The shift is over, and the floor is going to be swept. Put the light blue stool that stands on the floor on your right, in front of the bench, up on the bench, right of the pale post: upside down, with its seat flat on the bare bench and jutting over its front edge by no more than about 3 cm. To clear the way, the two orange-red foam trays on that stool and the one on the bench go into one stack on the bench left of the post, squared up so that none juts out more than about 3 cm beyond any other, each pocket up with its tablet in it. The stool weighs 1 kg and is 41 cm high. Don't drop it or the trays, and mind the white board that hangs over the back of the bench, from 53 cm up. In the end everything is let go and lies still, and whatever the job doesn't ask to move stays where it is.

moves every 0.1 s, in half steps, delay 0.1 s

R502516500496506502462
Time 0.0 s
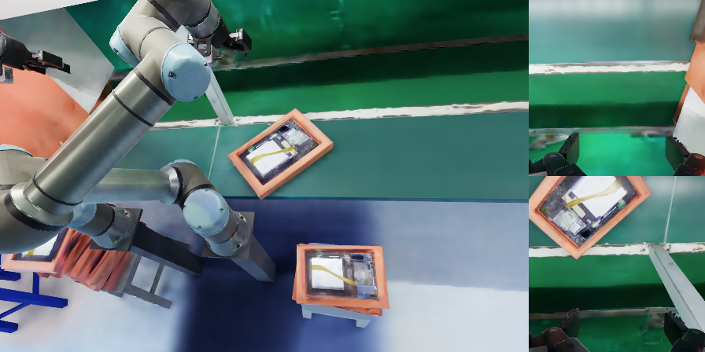C558 R451613417504588547401498512088 L311611431505588548401499512087

R504530501492512503462
R506558503487524508464
R508574503485530508480
R510604503479540513500
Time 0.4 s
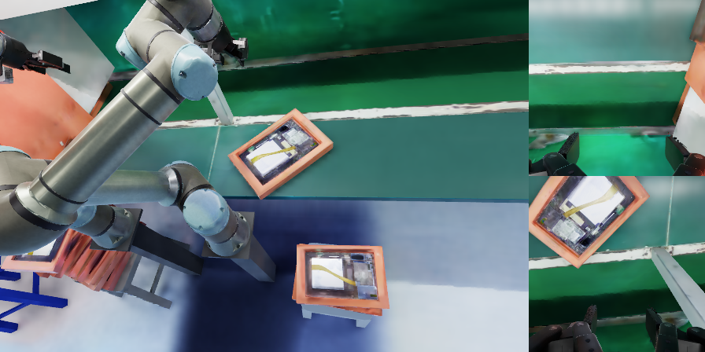C558 R452619417505591541403496522052 L311611431505588548401499512087

R512620503473546513500
R515636504470554516500
R515640504468558516500
R513636504470556516500
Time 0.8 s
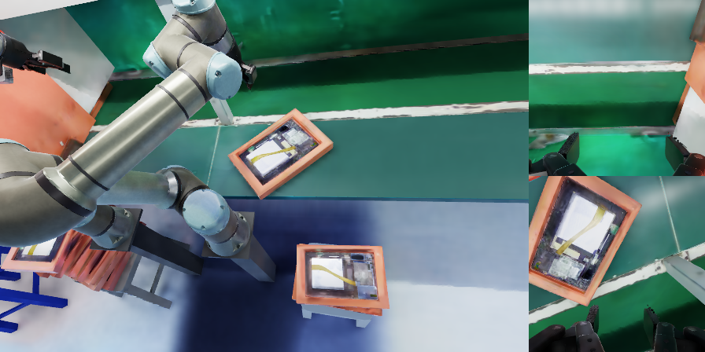C558 R454641417507597524414494551050 L311611431505588548401499512087

R511628505472550516500
R511604505477540513500
R508588503481534510500
R506560501487524506500
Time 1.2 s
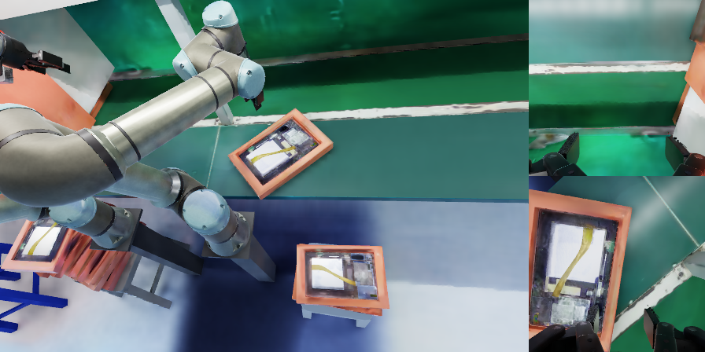C558 R456663418502600506434497575050 L311611431505588548401499512087

R502544502491518505500
R502520502496508502500
R500510500
hold
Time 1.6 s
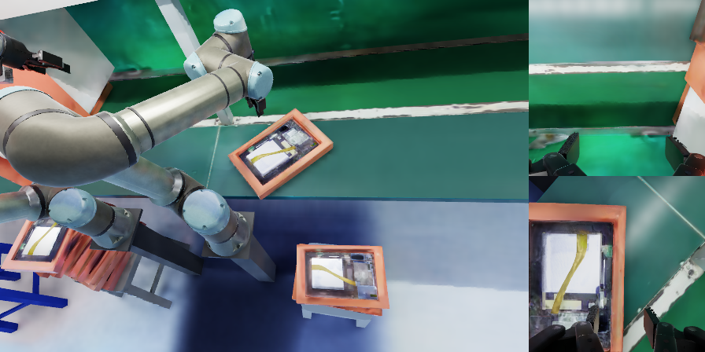C558 R457670418500600500442500581050 L311611431505588548401499512087

hold
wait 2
R500514500
R500528500
R500554500
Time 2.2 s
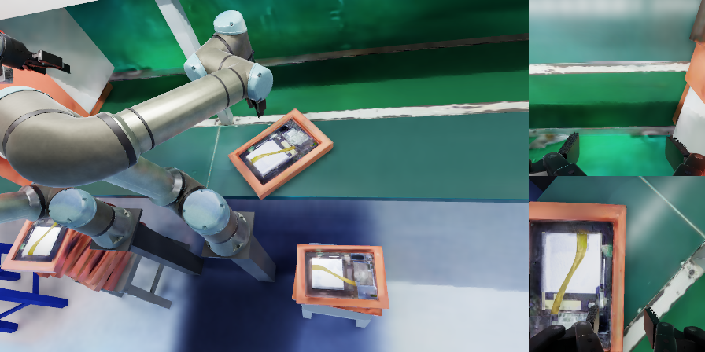C558 R457671418500600500442500581050 L311611431505588548401499512087

R500568500
R500590500
R500600500
R500596500
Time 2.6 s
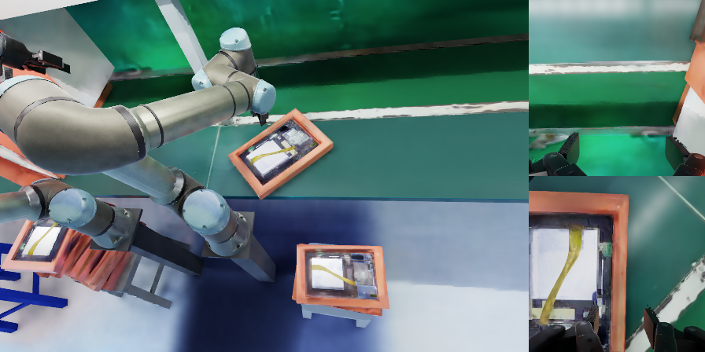C558 R457684418500600500442500581050 L311611431505588548401499512087

R500584498
R500562498
R500548498
R500532500
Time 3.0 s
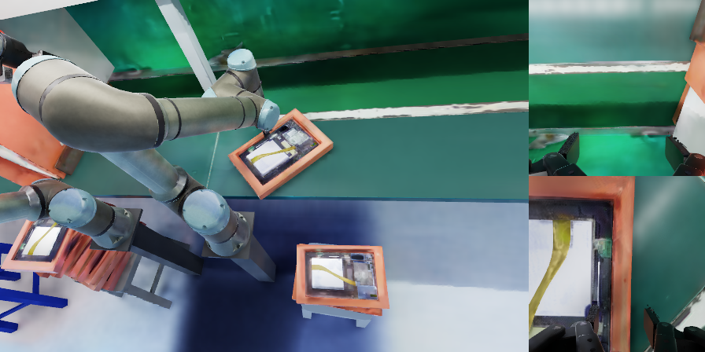C558 R457699418500600500442500581050 L311611431505588548401499512087

R500526500
R500514500
R500506500
hold
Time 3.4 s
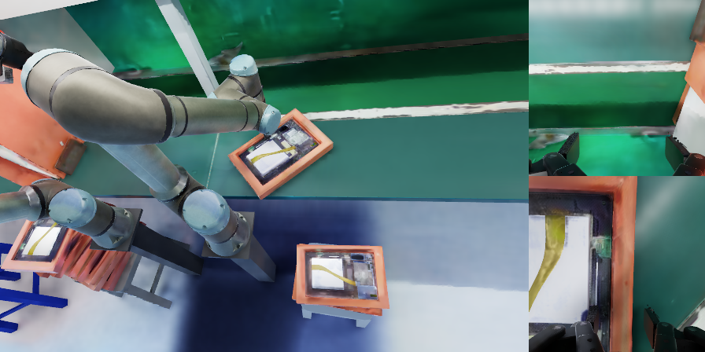C558 R457703418500600500442500581050 L311611431505588548401499512087

hold
R500500500500502500460
R500500500500502500460
R500500500500502500460
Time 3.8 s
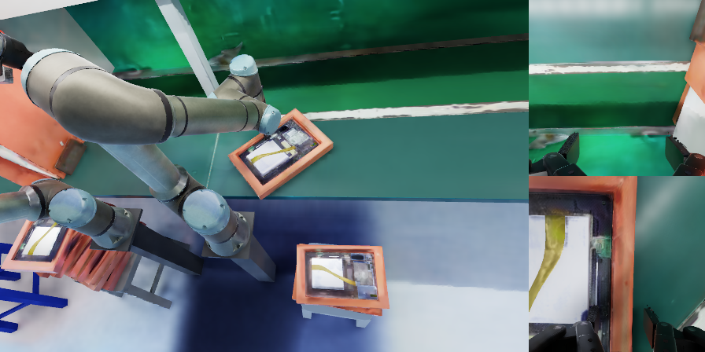C558 R457703418500600500442500582041 L311611431505588548401499512087

R500500500500500500468
R500500500500500500475
R500500500500500500475
R500500500500500500475
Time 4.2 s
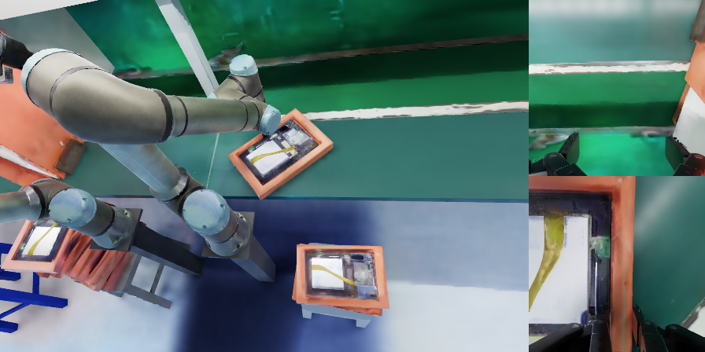C558 R457703418500600500443500582025 L311611431505588548401499512087

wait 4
R500488500
R500476500
R500458502
R502450502
R502456502
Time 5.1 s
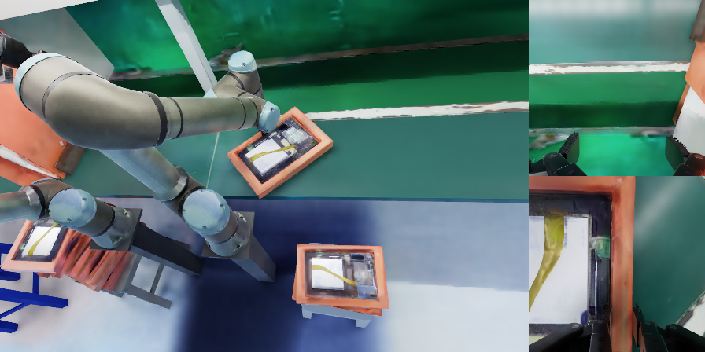C558 R457698418500600500443500582025 L311611431505588548401499512087

R502466502
R500482502
R500490504
hold
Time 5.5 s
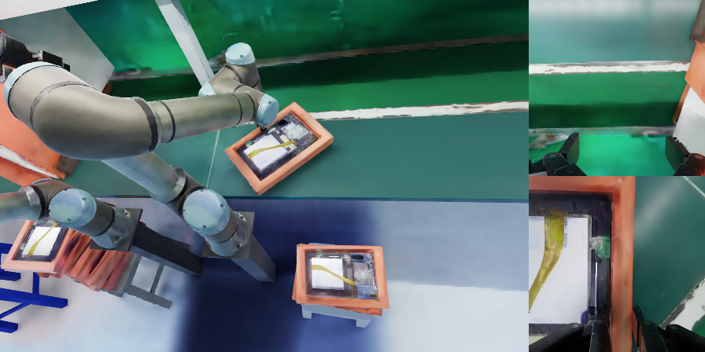C558 R457693418500600500443500582025 L311611431505588548401499512087

hold
R502498502
R502498502
hold
R486498500
R469498496
R440500491
R422502487498504500490
R395504485498510500490
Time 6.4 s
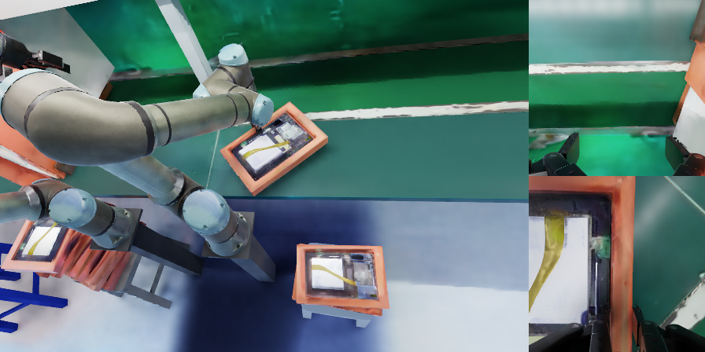C558 R450693418500600501443500582025 L311611431505588548401499512087

R379504483500518500490
R361504485500530500490
R354502490500538500490
R348500496498550500490
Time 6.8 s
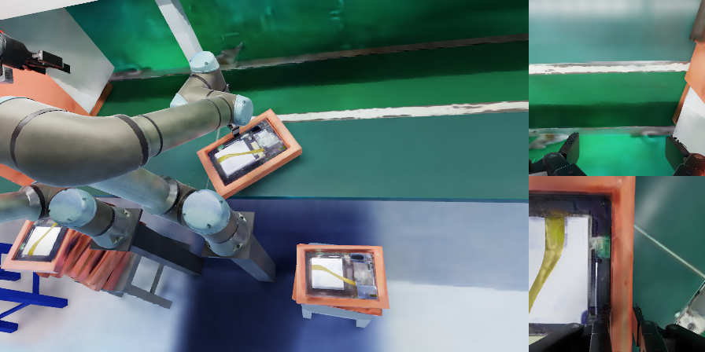C558 R428693415500600500454500589025 L311611431505588548401499512087

R351500500500556500490
R354500510500564500490
R359502515500566500490
R358502524500550500490
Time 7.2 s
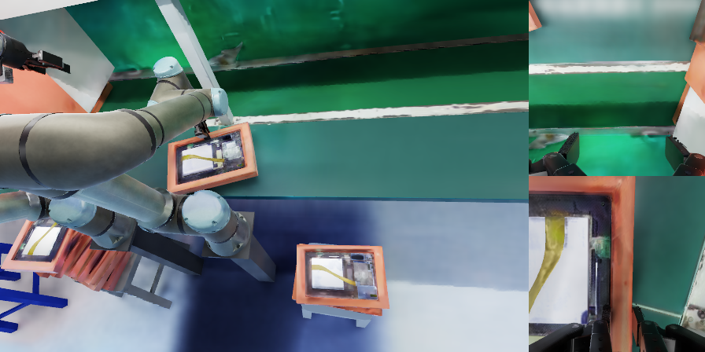C558 R401693416500600500489500599025 L311611431505588548401499512087

R354504526500532500490
R361510529500512500490
R368514528
R392522523
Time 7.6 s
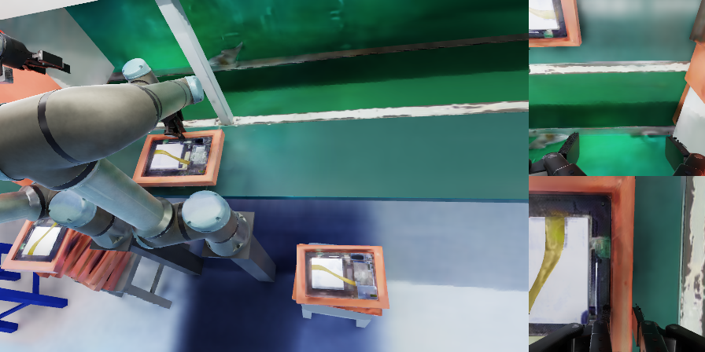C558 R375694421500600500509500600025 L311611431505588548401499512087

R408528519
R443534513
R463534509
R484530502
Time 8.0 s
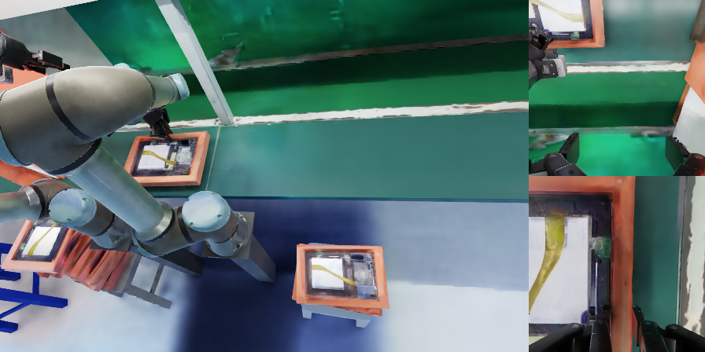C558 R360698425500600500509500600025 L311611431505588548401499512087

R490526501
R498514500
R500508496
R501502496
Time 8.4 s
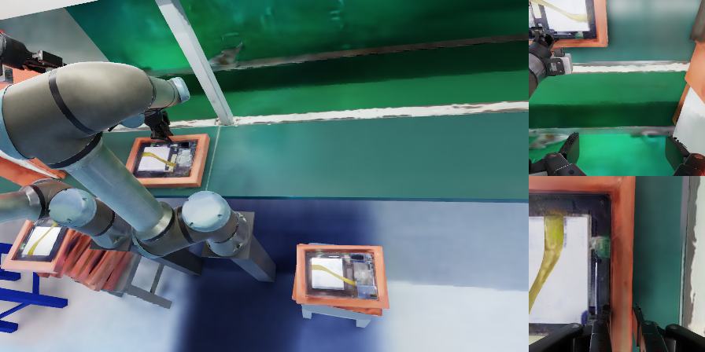C558 R358702426500600501509499600025 L311611431505588548401499512087

R501502496
R501502496
R501502496
hold
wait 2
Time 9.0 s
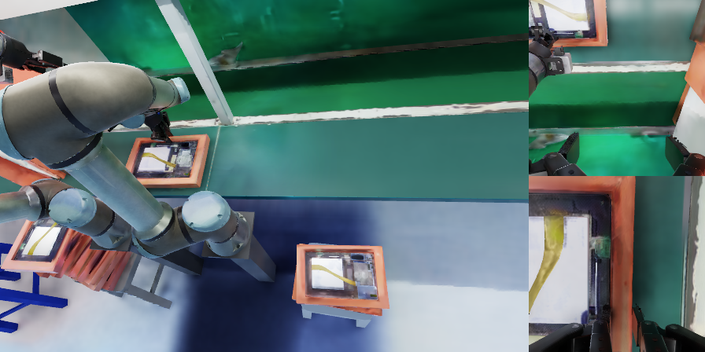C558 R358702425500600500509500600025 L311611431505588548401499512087

hold
R500500500500500500525
R500500500500500500525
R500500500500500500525
R500500500500500500518
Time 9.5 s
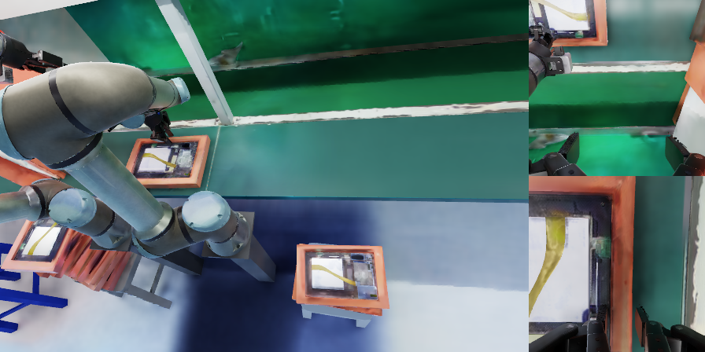C558 R358702425500600500509500600039 L311611431505588548401499512087

R504484500500500500505
R508466497
R533448490
R556442483
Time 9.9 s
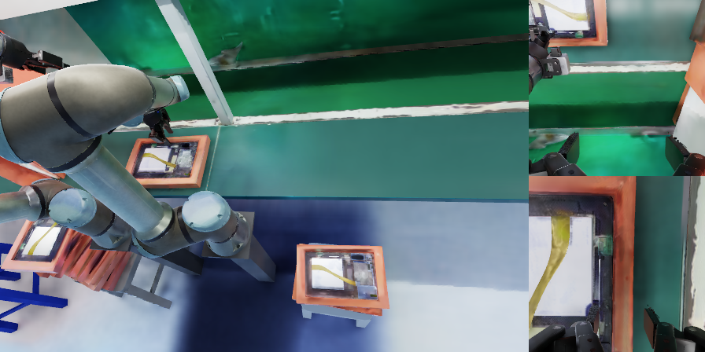C558 R360699424500600500509500600050 L311611431505588548401499512087

R599450468
R622460459
R643478450
R647486448
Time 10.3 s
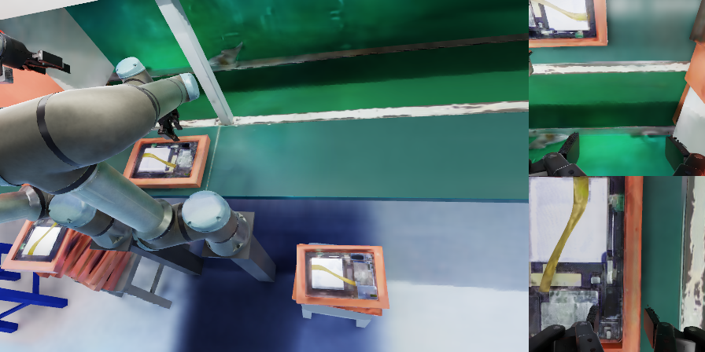C558 R378690418500600500509500600050 L311611431505588548401499512087

R650496443
R652498443
R652502439
R649504437
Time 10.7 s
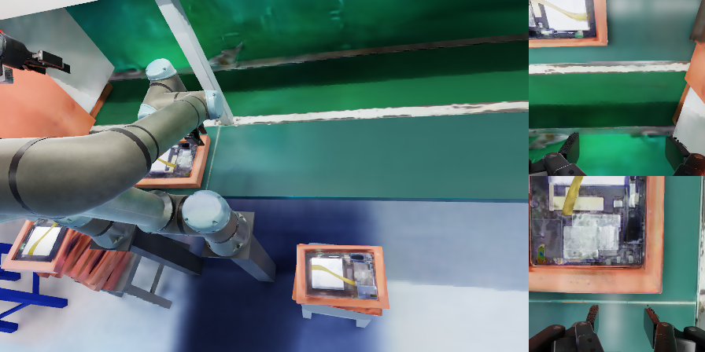C558 R405689408500600500509500600050 L311611431505588548401499512087

R647506434
R647508432
R644508426
R642508422
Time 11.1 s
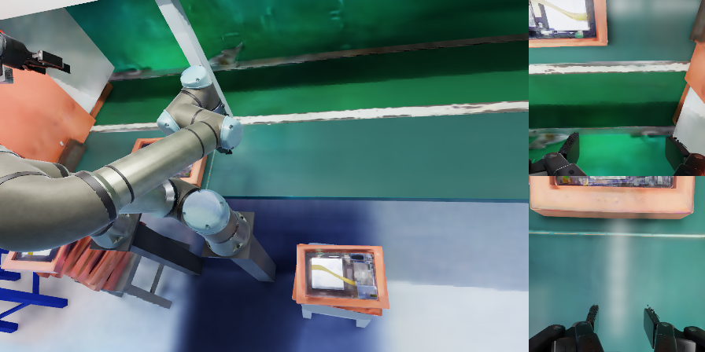C558 R432690396500600500509500600050 L311611431505588548401499512087

R637510415
R634512409
R627512402
R624512398
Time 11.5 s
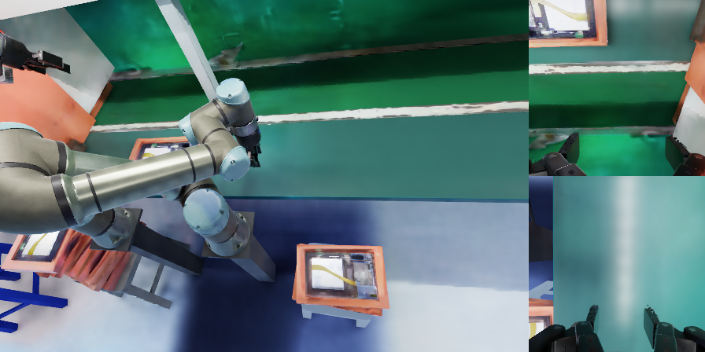C558 R457692380500600500509500600050 L311611431505588548401499512087

R618514391
R615516385
R606522378500498500500
R599524375
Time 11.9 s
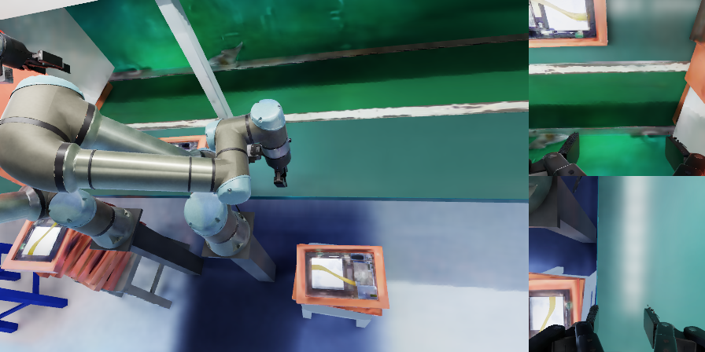C558 R479695360500600500509500600050 L311611431505588548401499512087

R593532374
R591536372
R592554380
R591568388
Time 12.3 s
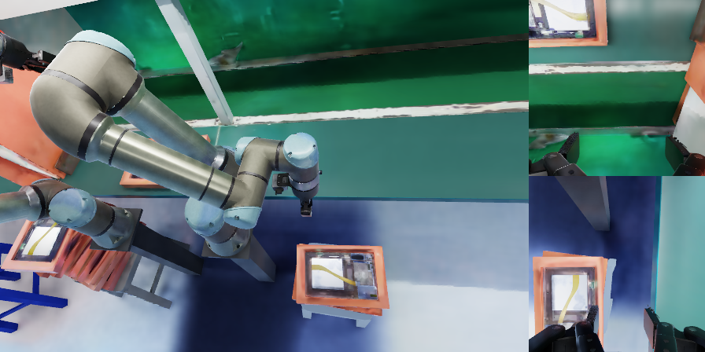C558 R496701337500600500508500600050 L311611431505588548401499512087

R589600425
R587620453
R569636489
R553636502
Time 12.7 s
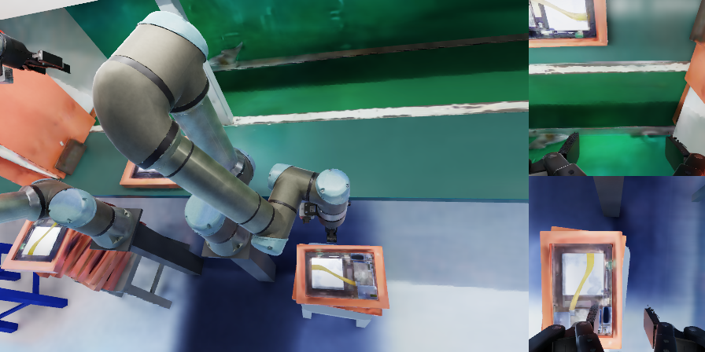C558 R512719324500600500508500600050 L311611431505588548401499512087

R529620508
R519604506
R508570503
R506552503
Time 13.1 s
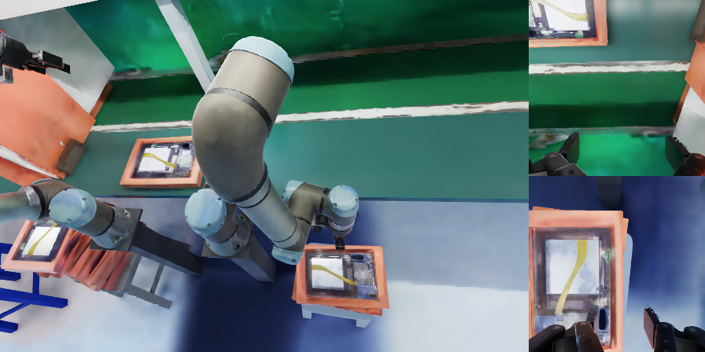C558 R517740325500600500508500600050 L311611431505588548401499512087

R504522500
R502510500
hold
hold
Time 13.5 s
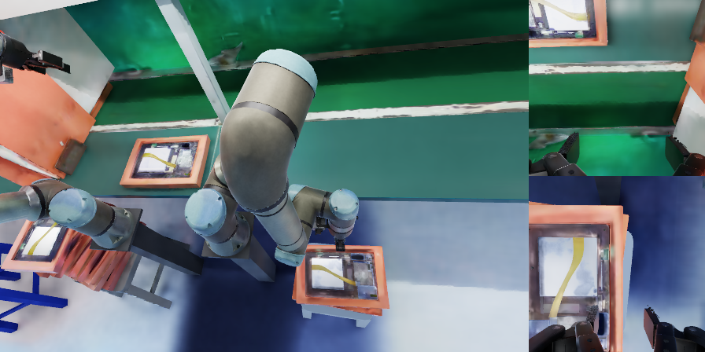C558 R517745325500600500508500600050 L311611431505588548401499512087

hold
R502514500
R502528500
R502554498
R504570498
R503592496
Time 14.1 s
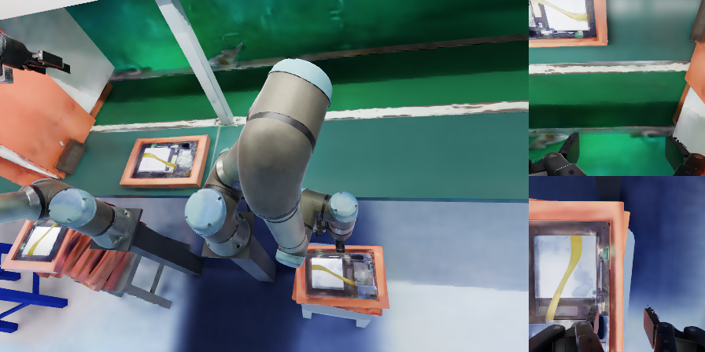C558 R518751325500600500508500600050 L311611431505588548401499512087

R503602496
R503596496
R502586498500498500500
R502562500
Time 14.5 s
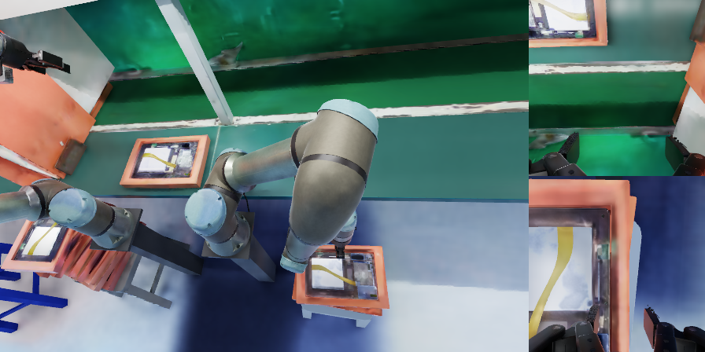C558 R518768324500600500508500600050 L311611431505588548401499512087

R500550500
R502532500
R500528500
R500514500
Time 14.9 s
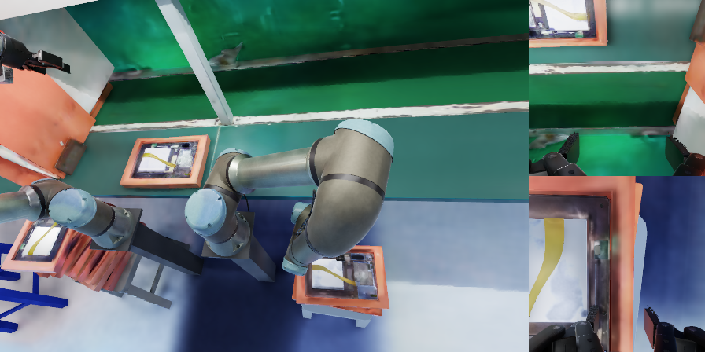C558 R518776324500600500507500600050 L311611431505588548401499512087

R500506500
hold
hold
R500500500500500500460
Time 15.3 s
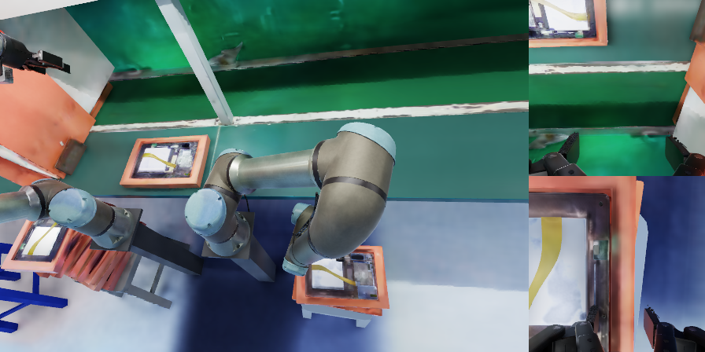C558 R518778324500600500507500600050 L311611431505588548401499512087

R500500500500500500460
R500500500500500500460
R500500500500500500467
R500500500500500500475
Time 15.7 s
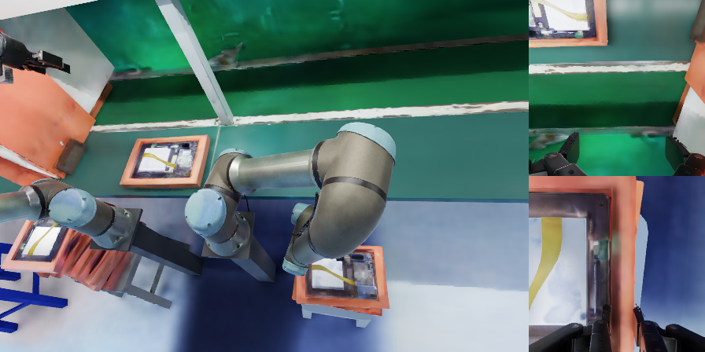C558 R518778324500600500507500600025 L311611431505588548401499512087

R500500500500500500475
R500500500500500500475
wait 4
R500488500
R500476500
R500460500
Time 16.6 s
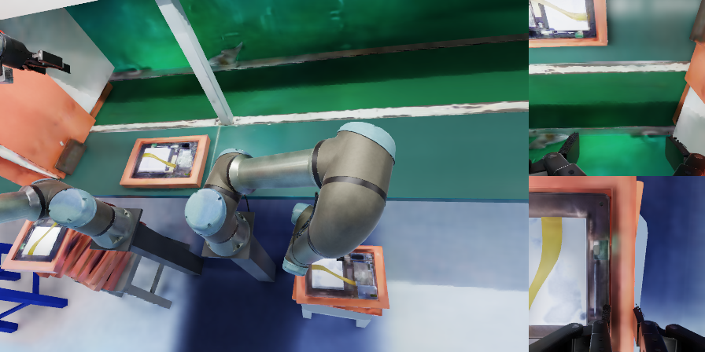C558 R518777324500600500507500600025 L311611431505588548401499512087

R500452500
R500458500
R500468500
R498484500
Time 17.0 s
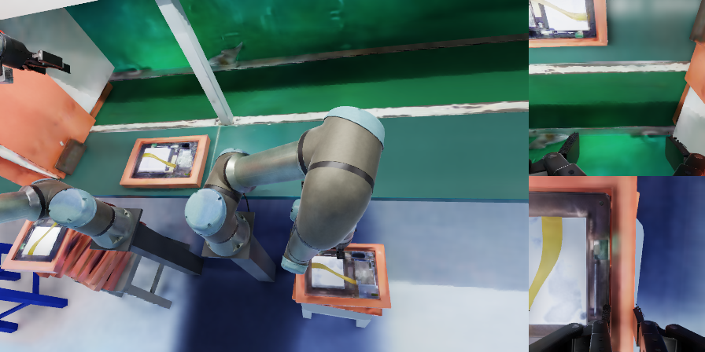C558 R519769324500600500507500600025 L311611431505588548401499512087

R500492500
hold
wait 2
R500482500
R500466500
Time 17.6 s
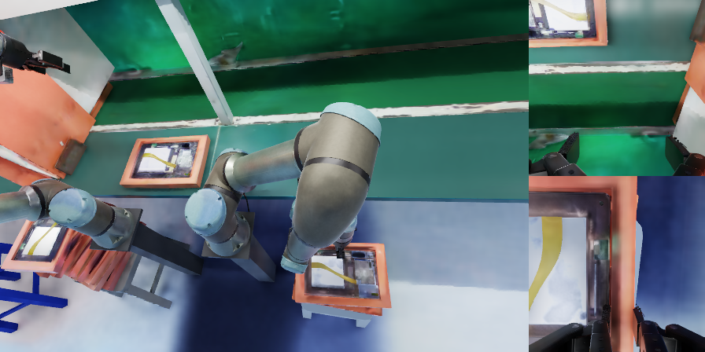C558 R518768324500600500507500600025 L311611431505588548401499512087

R498434500
R496416500
R494384501
R494366499
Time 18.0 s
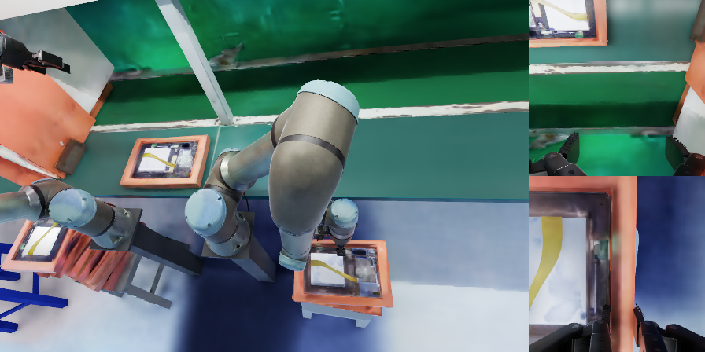C558 R518755324500600500507499600025 L311611431505588548401499512087

R488350501
R485346506
R478346519
R477346529
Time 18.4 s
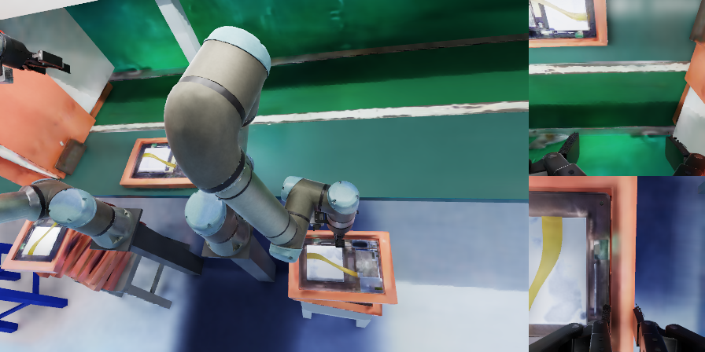C558 R516729325500600501507499600025 L311611431505588548401499512087

R476356553
R475366572
R470390602
R468404617
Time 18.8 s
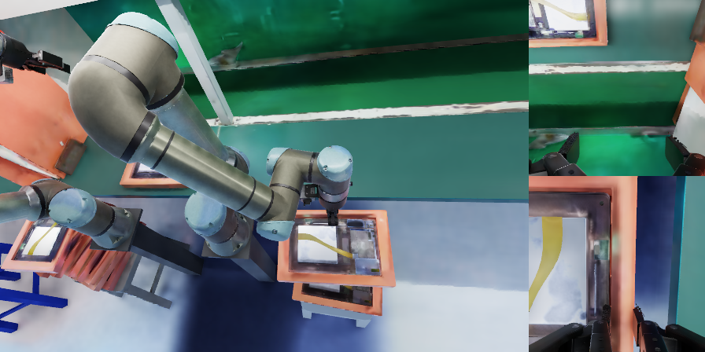C558 R511703336500600501507499600025 L311611431505588548401499512087

R462430634
R459442638498502500490
R451462643
R445470644
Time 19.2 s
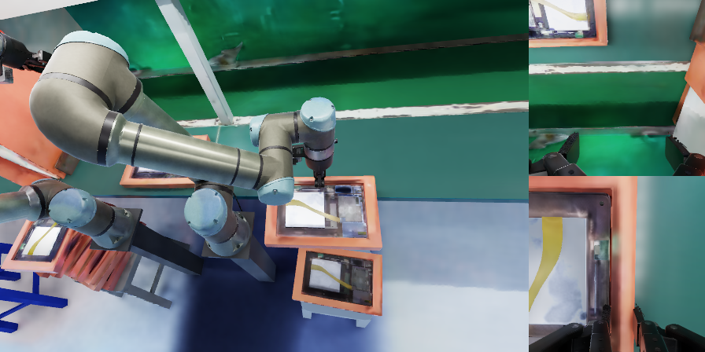C558 R505691356500600500507500600025 L311611431505588548401499512087

R433484639
R426488638
R411494628
R402496619
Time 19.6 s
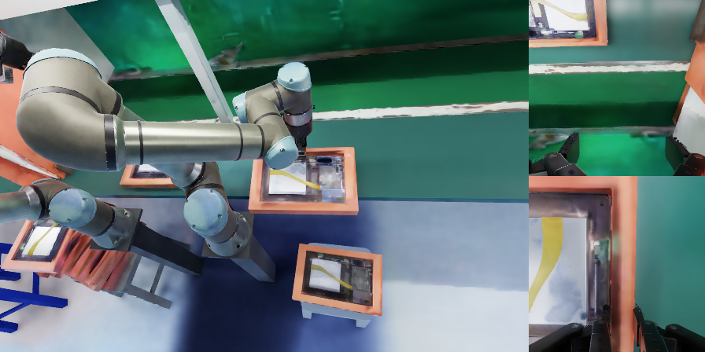C558 R491687385500600500508500600025 L311611431505588548401499512087

R384498603
R375496594500502500490
R362494575
R357494562
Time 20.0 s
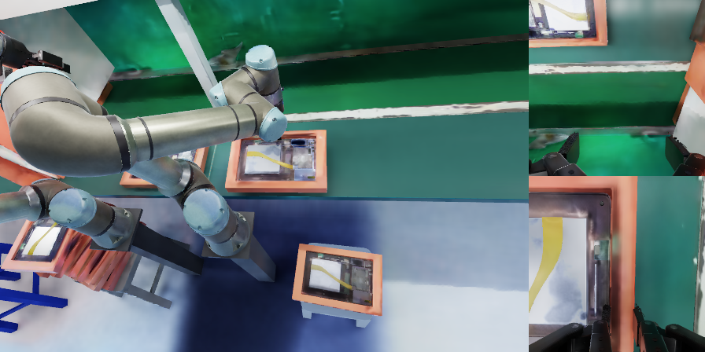C558 R470687404500600500508500600025 L311611431505588548401499512087

R350492543
R345494531
R343492517
R342492513
